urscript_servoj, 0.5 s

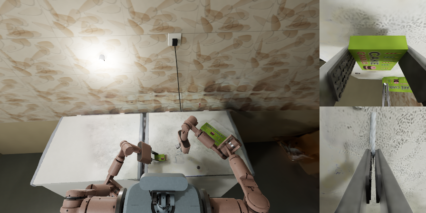R joints -26 87 36 -67 49 109 -57, 464 -158 62, 2 -4 -100, 96 27 1, 3. L joints -106 -101 122 -105 -31 95 -140, 411 47 33, 5 -66 -75, 100 8 -1, 51. Camera -118 5 1244, 66 1 -75, 1 -100 -1
servoj([-0.4515, 1.5186, 0.6217, -1.1779, 0.8573, 1.8947, -0.9876]) # right
rq_move(245) # right
servoj([-1.8501, -1.7641, 2.1338, -1.8401, -0.5400, 1.6653, -2.4453]) # left
rq_move(96) # left

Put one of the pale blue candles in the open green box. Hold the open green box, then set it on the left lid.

servoj([-0.5084, 1.7635, 0.5839, -1.1032, 0.7240, 1.9214, -0.6619]) # right
rq_move(254) # right
servoj([-1.8702, -1.7219, 2.1742, -1.8369, -0.5743, 1.6304, -2.4818]) # left
rq_move(106) # left
